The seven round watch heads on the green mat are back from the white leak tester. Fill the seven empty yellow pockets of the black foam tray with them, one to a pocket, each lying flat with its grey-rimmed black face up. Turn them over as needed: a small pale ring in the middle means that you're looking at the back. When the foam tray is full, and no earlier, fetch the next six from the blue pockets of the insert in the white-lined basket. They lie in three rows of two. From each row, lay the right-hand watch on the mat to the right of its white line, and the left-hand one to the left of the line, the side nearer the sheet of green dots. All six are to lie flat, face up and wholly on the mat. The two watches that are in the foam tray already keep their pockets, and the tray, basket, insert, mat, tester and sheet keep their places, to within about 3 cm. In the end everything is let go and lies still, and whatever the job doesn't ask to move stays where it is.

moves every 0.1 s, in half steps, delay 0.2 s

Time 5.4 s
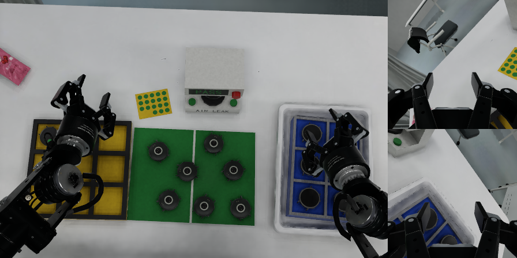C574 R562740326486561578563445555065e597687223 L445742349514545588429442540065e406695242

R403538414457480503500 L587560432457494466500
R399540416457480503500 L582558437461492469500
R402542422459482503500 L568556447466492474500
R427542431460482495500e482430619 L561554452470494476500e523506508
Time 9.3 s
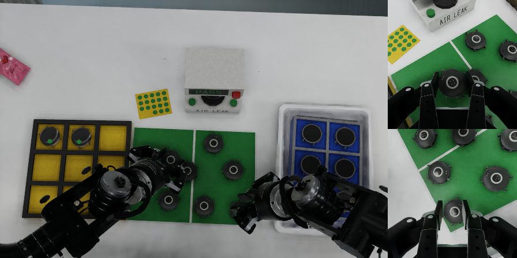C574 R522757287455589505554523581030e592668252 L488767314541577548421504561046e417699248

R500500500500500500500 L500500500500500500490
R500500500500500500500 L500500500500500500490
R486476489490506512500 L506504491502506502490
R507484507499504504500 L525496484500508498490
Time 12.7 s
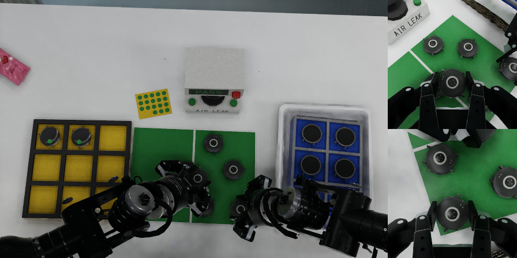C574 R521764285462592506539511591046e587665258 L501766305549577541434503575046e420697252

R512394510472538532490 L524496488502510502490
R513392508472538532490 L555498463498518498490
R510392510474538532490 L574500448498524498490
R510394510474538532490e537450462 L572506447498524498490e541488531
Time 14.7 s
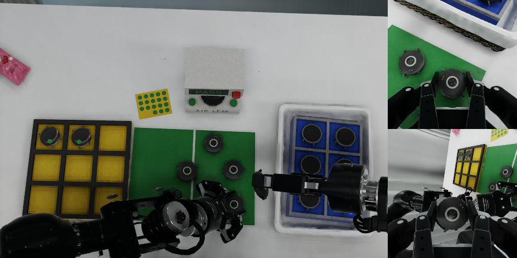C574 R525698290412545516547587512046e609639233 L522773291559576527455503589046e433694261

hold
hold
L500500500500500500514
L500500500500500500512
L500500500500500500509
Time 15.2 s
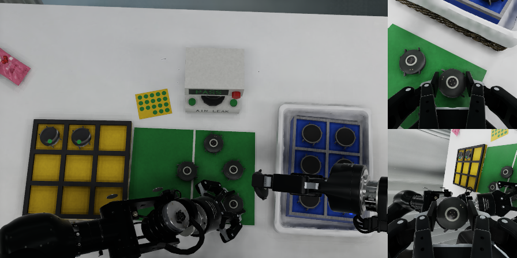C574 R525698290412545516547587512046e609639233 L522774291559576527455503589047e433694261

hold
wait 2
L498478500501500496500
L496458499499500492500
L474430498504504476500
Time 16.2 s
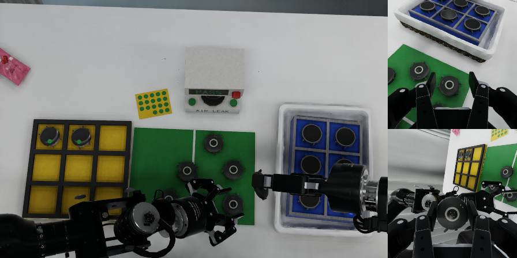C574 R525698290412545516547587512046e609639233 L519756289576559526461510592058e417689259

R454504484484508534490e492524523 L421396488508508453500
R435510475478508547490 L423396487508508453500
R424512471474510554490 L427396485506508452500
R422516472472510554490 L435400487508506455500
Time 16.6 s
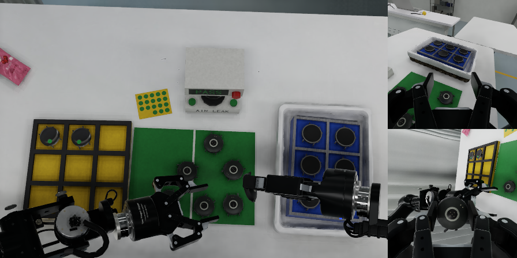C574 R517697288405526518527596502046e608645236 L505729285596519521475518595064e396680249

R421514474473510552490e474618512 L443408490507506459500
R434510483478508543490e472612497 L463418492506506465500
R447508491481506537490 L476424496505506468500
R470504497489504518490 L508446499504504478500
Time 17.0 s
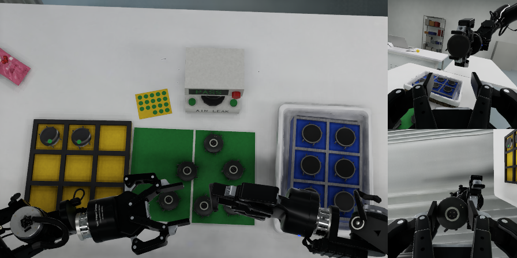C574 R504699284403497523494599487046e604660240 L496709283598489516486520597064e390676244

R486502498495500505490e495530483 L534472504504502489500
Re502526476 L538480503501502492500
R500506498 L532488503
R500504498 L518494501500500500465
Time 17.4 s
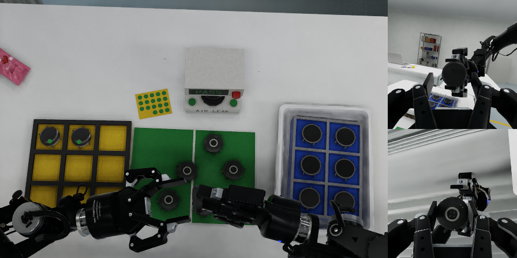C574 R499699283404487525482596481046e601670239 L498699283596476514491519598064e391678244

L507494497500502500465
L500498500500500500476
R496500497 L500498502500500500483
L500500502500500500483
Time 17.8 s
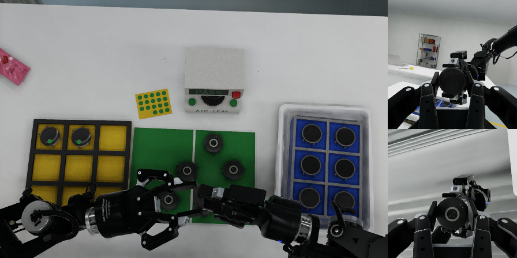C574 R499699284404487526481596480046e601672238 L502698283596475513491519598046e393679245

L500500502500500500483
hold
hold
hold
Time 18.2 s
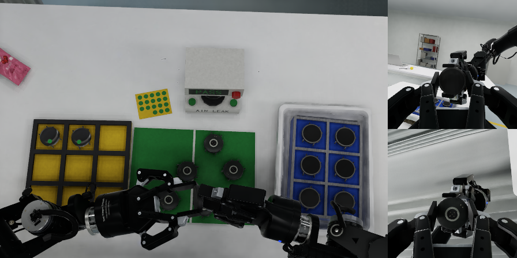C574 R499699284404487526481596480046e601672238 L502699283596475513491519598046e393679246

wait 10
R498500498500500500519
R498500498500500500519
R500500500500500500514
hold
hold
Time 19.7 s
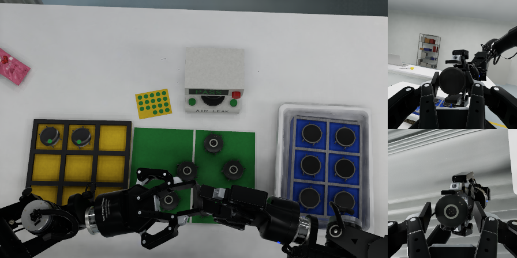C574 R499699283404487525481596480064e601672237 L502698284596475513491519598046e392679245

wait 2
R521506497505500495500 L478508498499498504490
R540512493508496491500 L456516496499496508490
R543540497519488475500 L422542503490490523490
R536564504529484460500e505494493 L401562509483484538490
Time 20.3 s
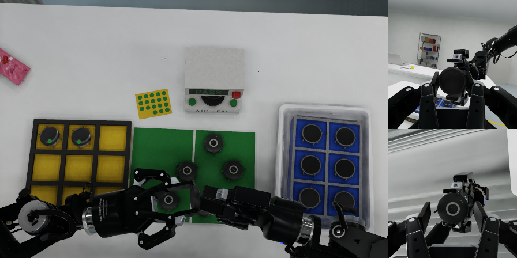C574 R502700282403488523484597483064e602671237 L498700283596477515490519598046e390676243

R529568511532482457500e500500498 L386578515480480547490
R525572510532482457500 L380584516479480549490
R520570512534480457500 L377586517479480551490
R516568511532480457500 L379586518479480551490
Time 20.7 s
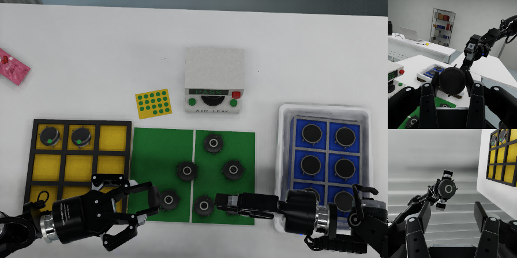C574 R508713283401512511512599503064e603669237 L479713286596505526474526593046e382665237

R514568511532480457500 L381584518481480550490
R514568511533478459500 L381584518481480550490
R512570510533478459500 L381584520481478550490
R510570510532480457500 L383584520481480550490
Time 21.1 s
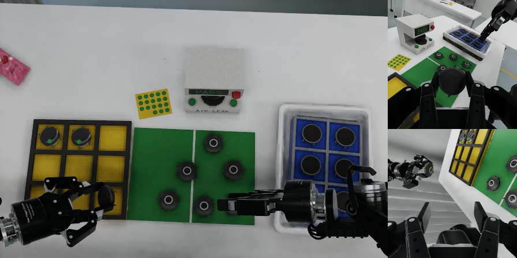C574 R512728285409542503541586530064e601667242 L454732289583543535451526583046e379653233

R508566510531478459500 L389582519480480547490
R507566507533478459500 L395580520482480546490
R507568507533478459500 L412574517485484540490
R503566505531476459500e470504533 L426568516486486534490
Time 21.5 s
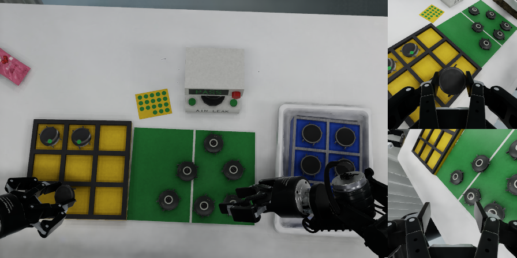C574 R516745288430571506560554559064e597666248 L425752293552577537429514569046e379651234

R503566507531478459500e463508536 L445558513487490528490
R501566506531478459500 L458552509490492523490
R498560500526480466500 L481544505496496513490
R494554497521482471500 L496538499
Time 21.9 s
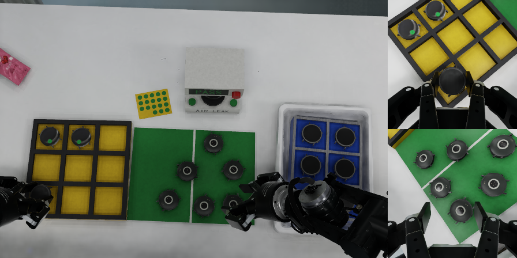C574 R519758290451586515562522575064e592668252 L412763295532589533422505562046e380655237

R497532495511490484500 L503526496
R493510493 L499516496
L498510498
Re494490511 L498508498
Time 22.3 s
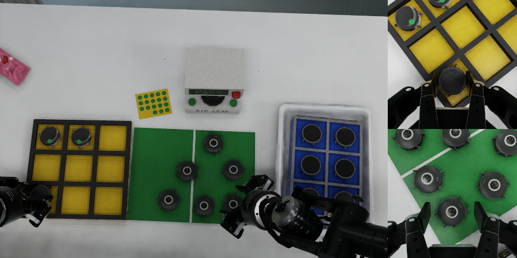C574 R518767290464591522557502582064e586672256 L411769296528590533421503561046e382660240

Re494488511 L501506496
L499504496
L499502496
L499502496
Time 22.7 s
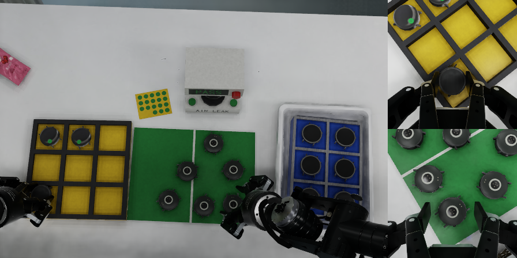C574 R518767290464591522556502583064e585671257 L411770296528590533421503561046e382661240

L499502496
hold
hold
hold
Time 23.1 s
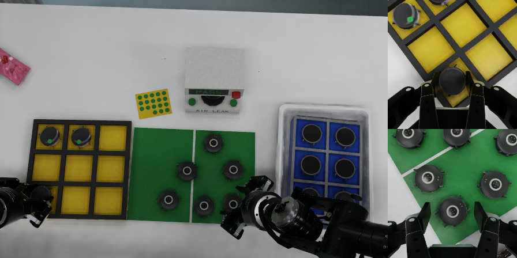C574 R518767290464591522556502583064e585671257 L411770295528590532421503561046e382661240

hold
R500510500 L498500498500508500490
R500522500 L498500498500518500490
R499524496 L496502501500518500490
R499522496 L497502504500516500490
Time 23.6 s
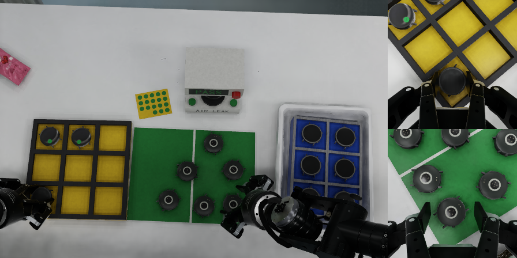C574 R518769290464591522556502583064e584671257 L411770294530590530425503567046e382661240

R498516498 L500504502500508500490
R501512496 L501504504
R498506498500500500465 L502504502
R498502498498500500465
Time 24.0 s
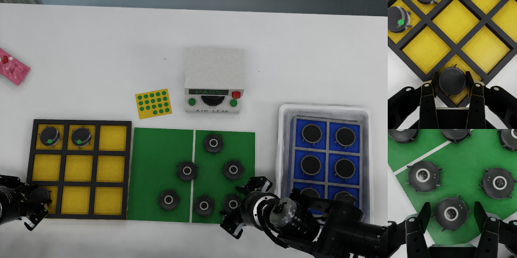C574 R518772290464591522556502583064e583673257 L411771295532590528430503572046e383661241

R500500498500500500477
R500500498500500500483
R500500498500500500483
R500500498500500500483
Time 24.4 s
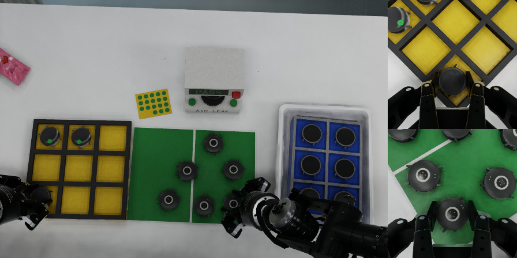C574 R518772290464591522556502583046e583674257 L411771295532590528430503572046e383661241

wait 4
L500504500
L500506500
L500508500
L500510500
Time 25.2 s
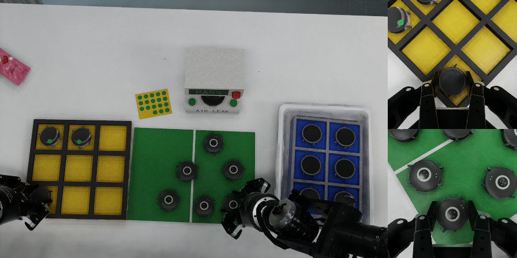C574 R518772290464591522556502583046e583674257 L411771295533590528430503572046e383661241

L500510500
L500512500
L500512500
L500512500
L500512500
L500512500
L500512500
L500512502
L500512500
L500512500
L500512500
L500512500
L500512500
L500512500
L500512500
L500506500
L500498500
L500500500500500502514
L500500500500500500507
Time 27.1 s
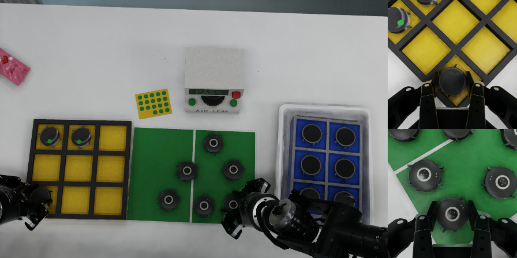C574 R518772290464591522556502583046e583674257 L411771295533590528430503572046e383661241

hold
hold
hold
hold
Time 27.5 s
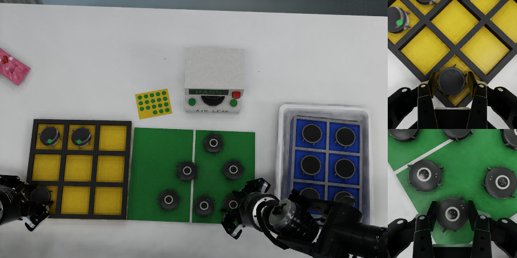C574 R518772290464591522556502583046e584673256 L411771295533590528430503572053e383661241

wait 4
R500476500495504505490 L500478502
R498452500490506512490 L502456502500500498500
R495430503479516529490 L536432500510504479500
R496420501469524541490 L570422494516508464500
R499416504468526543490 L588424483516510456512
R498418502466528543490 L599422481516510452512
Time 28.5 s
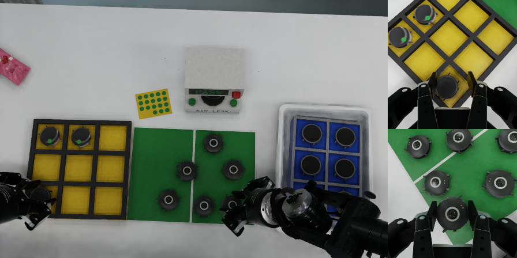C574 R517762288452587513561522576046e589669255 L418761295543585531433507574053e381656238

R494420499466528545490 L603424479516510452508
R496422499466526543490 L605426480516510452500
R498422500464526543490 L609428480516510452500
R494420501464528545490 L615428479516512452500
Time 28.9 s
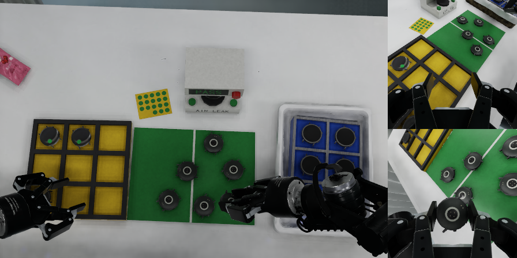C574 R515744288427568505560560553046e597664249 L440745292571560537443519580064e379654234

R494424499464528545490 L617428480517512450500
R492424497466526543490 L617428482519510448500
R490424496466526543490 L619428482517512448500
R487420494464526545490 L619428482517512450500
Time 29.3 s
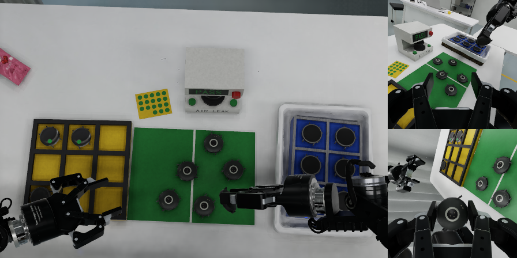C574 R513727287410542506542588522046e601663244 L464729289590525536458525587064e381661235

R485424495464526545490 L614432489516510452500
R482426497466524543490 L610438488516510454500
R476444498472520536490 L597444492515510460500
R474458500479516529490e500532476 L586450495512510464500e565580511
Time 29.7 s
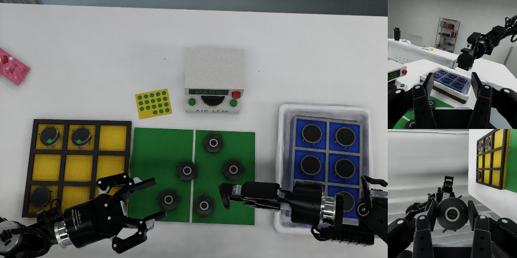C574 R511711287403514517513599491046e604665238 L487715287595488530474525593064e388676239

R482478499489508516490e498532477 L570462504508506475500e558562506
R493496495495502507490 L562474507503502484500
L543480509501500492500
R496498499 L533484510
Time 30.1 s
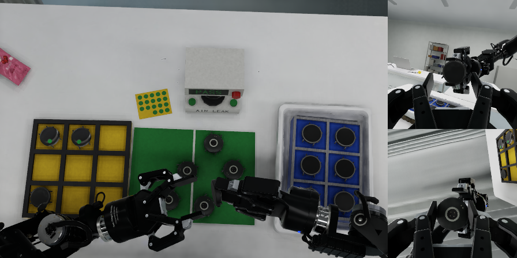C574 R507705287403501526495597478046e605668234 L505705286591465523484522596064e399690242

R498496502 L515492505502500500464
R498496502e499510494 L506494501502502498464
Re499510494 L502496502500500498476
L501498504500500500483
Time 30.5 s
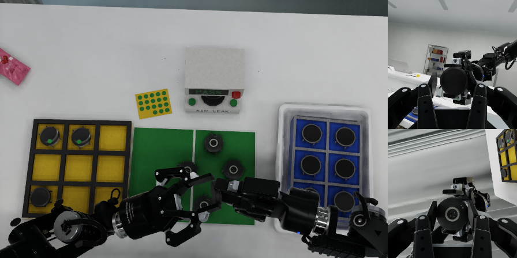C574 R507704287403501526495597478046e604669234 L509703287591464523484521596050e403692244

R496500497 L499498504500500500483
R496500497 L499498504500500500483
R496500497
R496500497
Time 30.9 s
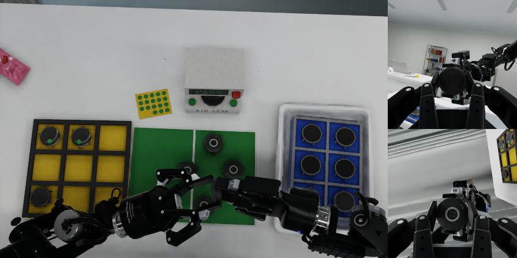C574 R507704288404500526494597478046e604670233 L509703287591464522485521597046e403692244

R496500497
R497500495
R497500495
R497500495
R497498495
R497498495
R497500495
R497500495
R497498495
R497498495
R497500495
R497500495500498500519
R497498495500498500519
R498498498500498500514
R503500505
